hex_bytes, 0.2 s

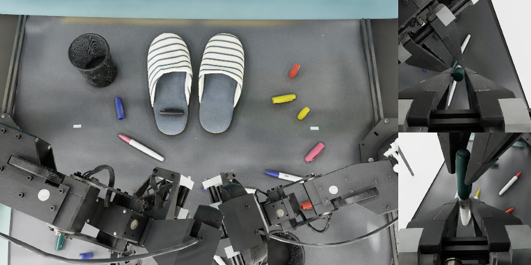R -16 566 -7, -84 47 -29, -32 0 95, 10. L -26 513 -8, 46 87 -18, -36 0 -93, 12. Camera 784, -1 96 28, 100 1 0

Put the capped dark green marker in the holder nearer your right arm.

80F8007F9800800800FFF7ED7FA81E800800800FFF
